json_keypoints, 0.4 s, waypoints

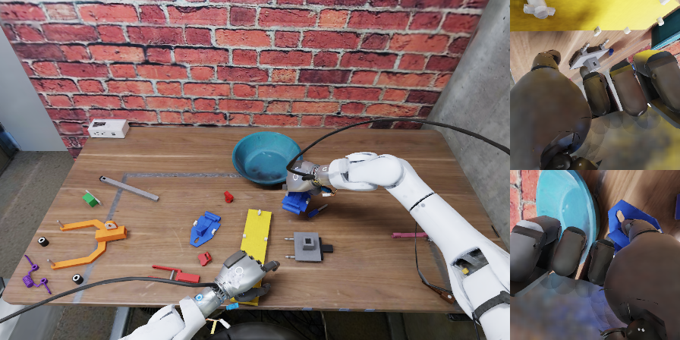R 653 -125 107, 45 -18 -87, -42 -91 -3, 15, tips -16 -144 244, -15 -167 245, -3 -137 150, 18 -140 143, 34 -151 127. L 385 -25 54, 34 -47 -81, 79 -33 52, 34, tips -47 144 238, -46 186 238, -19 146 142, 0 150 131, 19 159 122. Camera 41 8 890, 66 1 -75, 2 -100 0
{"right": {"points": [598.3, -103.4, 211.6, 659.8, -109.0, 107.2, 645.3, -140.8, 106.2], "thumb": [-15.8, -144.0, 244.0], "index": [-15.1, -167.4, 245.0], "middle": [-3.4, -137.1, 150.0], "ring": [18.2, -140.3, 142.8], "little": [34.3, -151.4, 126.6]}, "left": {"points": [344.5, 31.1, 151.6, 406.8, -34.1, 67.9, 364.0, -16.2, 39.7], "thumb": [-46.5, 144.0, 238.0], "index": [-45.7, 185.9, 237.6], "middle": [-19.1, 145.8, 141.9], "ring": [0.0, 150.1, 131.3], "little": [18.9, 158.8, 122.1]}}

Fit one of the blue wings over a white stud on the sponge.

{"right": {"points": [546.3, -12.2, 189.4, 607.5, -10.3, 85.7, 603.5, -29.9, 84.9], "index": [-15.0, -167.1, 244.8]}, "left": {"points": [344.6, 31.1, 151.6, 407.8, -34.5, 68.5, 363.0, -15.7, 39.0], "thumb": [-46.5, 144.1, 238.0], "index": [-45.5, 185.4, 237.5]}}
